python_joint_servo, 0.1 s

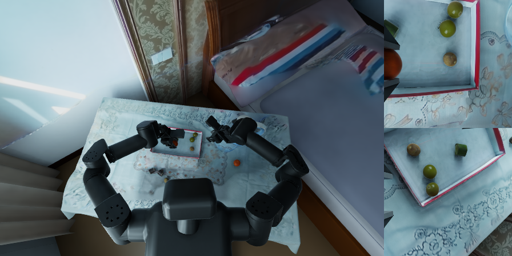R joints -55 -49 61 -108 -67 64 -1, 467 -125 142, 31 40 -86, 78 -62 0, 40. L joints -68 42 -87 -100 16 40 -55, 435 97 98, -6 -34 -94, -99 15 1, 36. Camera 24 -17 1221, 42 0 -91, -1 -100 -1
right.servo_j([-0.968, -0.847, 1.070, -1.882, -1.173, 1.124, -0.021])
right.gripper.move(0.040)
left.servo_j([-1.182, 0.742, -1.519, -1.739, 0.281, 0.691, -0.967])
left.gripper.move(0.036)

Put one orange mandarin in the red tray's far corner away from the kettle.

left.servo_j([-1.207, 0.769, -1.522, -1.500, 0.247, 0.451, -1.056])
left.gripper.move(0.030)
